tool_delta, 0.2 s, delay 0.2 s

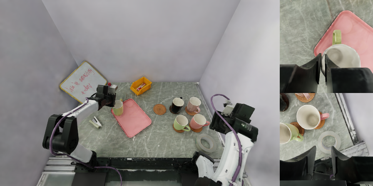R 418 612 280, 25 79 56, 91 0 -41, 38. L -211 699 520, 22 70 68, 95 0 -30, 9. Camera 816, -1 75 66, 100 1 0

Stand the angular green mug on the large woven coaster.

R500500500500500500499 L570551476494509507491
